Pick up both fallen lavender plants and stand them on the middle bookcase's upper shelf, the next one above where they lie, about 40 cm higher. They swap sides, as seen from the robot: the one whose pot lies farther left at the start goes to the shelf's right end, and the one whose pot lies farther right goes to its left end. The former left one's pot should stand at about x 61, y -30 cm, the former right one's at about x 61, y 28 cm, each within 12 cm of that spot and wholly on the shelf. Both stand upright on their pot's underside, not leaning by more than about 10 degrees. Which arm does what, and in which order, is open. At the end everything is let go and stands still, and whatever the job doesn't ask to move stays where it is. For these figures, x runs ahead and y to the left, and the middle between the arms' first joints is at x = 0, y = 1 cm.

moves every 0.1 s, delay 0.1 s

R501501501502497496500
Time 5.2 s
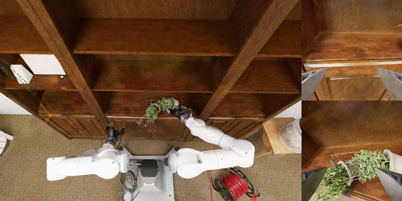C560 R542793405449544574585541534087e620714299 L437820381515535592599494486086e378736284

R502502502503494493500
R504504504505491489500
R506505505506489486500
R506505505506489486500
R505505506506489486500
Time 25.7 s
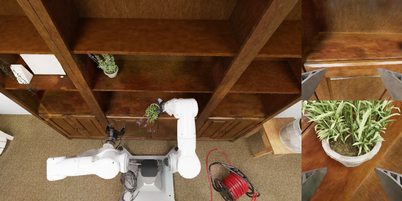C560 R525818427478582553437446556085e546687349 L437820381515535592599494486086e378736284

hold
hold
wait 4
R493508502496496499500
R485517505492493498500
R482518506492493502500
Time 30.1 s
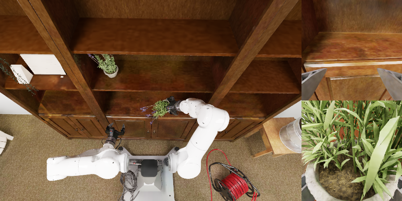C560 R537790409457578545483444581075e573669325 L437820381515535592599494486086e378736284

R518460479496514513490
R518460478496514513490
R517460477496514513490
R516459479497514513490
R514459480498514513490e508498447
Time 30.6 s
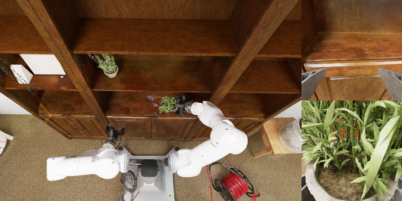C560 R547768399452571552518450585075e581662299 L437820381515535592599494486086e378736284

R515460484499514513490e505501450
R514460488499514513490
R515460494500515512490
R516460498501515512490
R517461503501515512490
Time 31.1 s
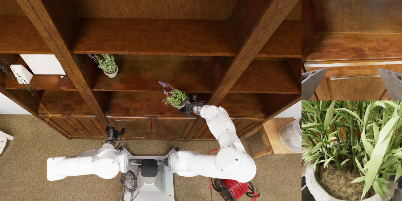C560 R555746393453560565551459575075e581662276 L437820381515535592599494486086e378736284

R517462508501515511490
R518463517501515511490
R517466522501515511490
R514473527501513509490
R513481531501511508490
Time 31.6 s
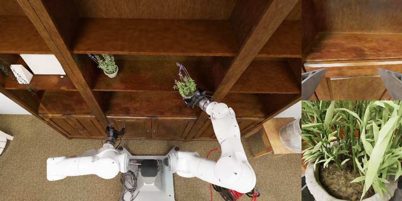C560 R564727401462550577578472556075e579663269 L437820381515535592599494486086e378736284

R510487527501509507490
R509492528501509506490
R509496533500509507490
R509498535500509507490
R505497522501506504490
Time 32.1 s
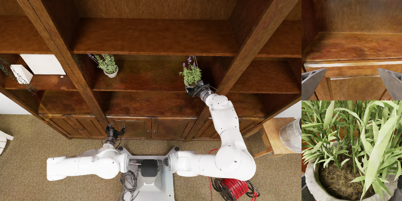C560 R571724416471546584590483540075e581662279 L437820381515535592599494486086e378736284

R504500521500505504490
R507504530500508506490
R508504533500509506490
R504501523500505504490e508504518
R504500519501504503490e508505515
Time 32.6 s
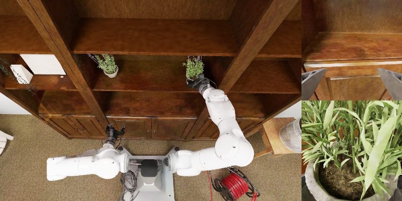C560 R574725429479545587596492528075e583662291 L437820381515535592599494486086e378736284

R504501519501505503490
R502502518501504503490
R502500515501503503490
R502499512501503502490
R501499510
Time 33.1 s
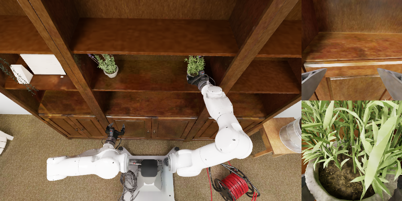C560 R577727437483544589598497520075e585664298 L437820381515535592599494486086e378736284

R500499508501501501490
R501499508501502502490
R501499509
R501499509501501502490
R500498506
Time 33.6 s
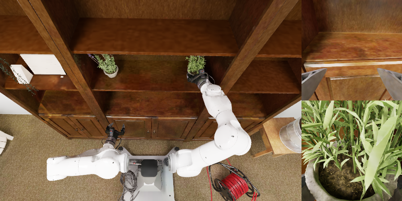C560 R578728441485543589599499517075e585664301 L437820381515535592599494486086e378736284

R499497503
R499498502
R499498502
R499499501
hold
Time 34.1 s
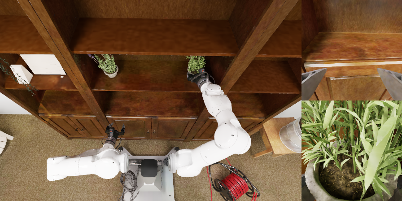C560 R578728442485542589599500516075e586665302 L437820381515535592599494486086e378736284

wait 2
R499503500
R500506500
R500506499
R500507499
R501508500
R501508499
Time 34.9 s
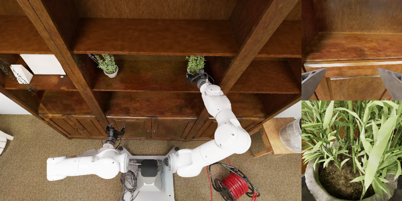C560 R577729443485542590599500516075e586665303 L437820381515535592599494486086e378736284

R501508499
R501508499
R501508499
R501508499
R501508499
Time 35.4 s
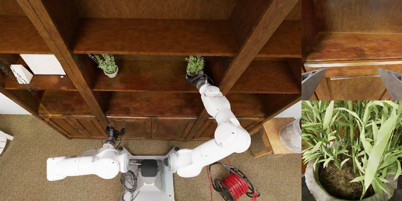C560 R577732443485541590599500516075e586666304 L437820381515535592599494486086e378736284

R501508498
R501511498
R500500500500500500490
R500500500
R500502499
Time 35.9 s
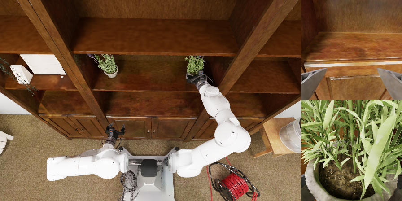C560 R577732443485540590599500516075e587666304 L437820381515535592599494486086e378736284

R500502499
R500502499
R500502499500500500514
R500502499500500500513
R500502500500500500510
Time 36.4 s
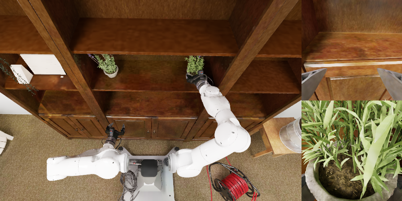C560 R577732443485540590599500516080e587666304 L437820381515535592599494486086e378736284

R500502499
hold
hold
hold
R502497492
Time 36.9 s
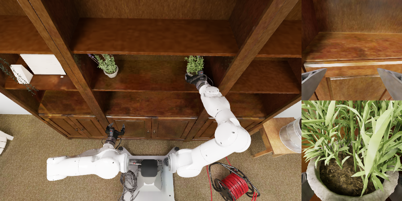C560 R577732443485540590599500516085e587666303 L437820381515535592599494486086e378736284

R504493483
R505489474
R504489468
R503492474
R503493475
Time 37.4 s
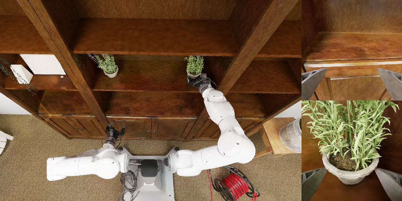C560 R579727433485539591599500516085e587664292 L437820381515535592599494486086e378736284

R503492474
R503491477
R503494481
R502497488
R501498490
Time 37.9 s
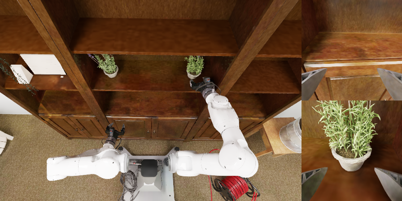C560 R581722422485539591599500516085e585664280 L437820381515535592599494486086e378736284

R501498489
R501496490
R501498492
R500498493
R501498493
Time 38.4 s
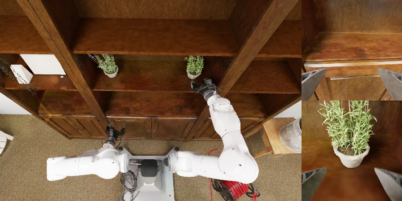C560 R582721418485540591599500516085e584664275 L437820381515535592599494486086e378736284

R501498493
R501499494
R500500496
hold
hold
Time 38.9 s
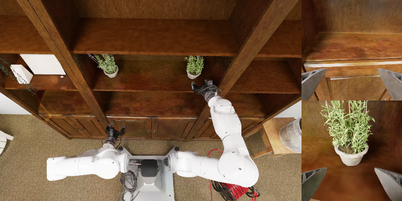C560 R582720415485540591599500516085e583664273 L437820381515535592599494486086e378736284

hold
hold
hold
hold
hold
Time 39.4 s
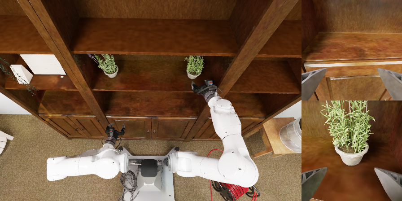C560 R582720415485540590599500516085e583664273 L437820381515535592599494486086e378736284

hold
hold
hold
hold
hold
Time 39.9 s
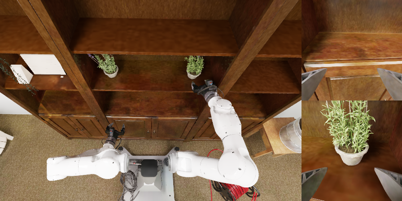C560 R582720415485540590599500516085e583664273 L437820381515535592599494486086e378736284

hold
hold
hold
hold
hold
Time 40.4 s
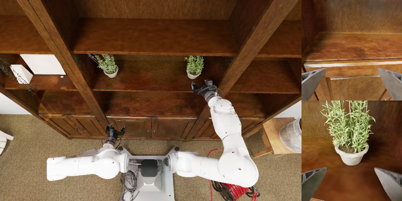C560 R582720415485540590599500516085e583664273 L437820381515535592599494486086e378736284

done
